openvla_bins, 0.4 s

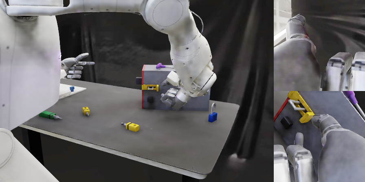R 104 -4 1030, -67 -22 71, 0 -96 -29, 31, tips -44 -79 197, -41 -116 195, -23 -77 97, -3 -80 91, 15 -86 82. L -221 -138 1214, 99 -15 -7, 11 28 95, 97, tips -57 47 199, -60 162 196, -20 77 100, 0 78 93, 19 82 85. Camera 397, 0 -96 -29

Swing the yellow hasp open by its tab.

118 125 140 128 128 128 93 128 128 128 128 128 128 128 128 128 128 128 128 128 128 128 128 128 128 128 128 128 255 128 128 128 128 128 128 128 128 128 128 128 128 128 128 128
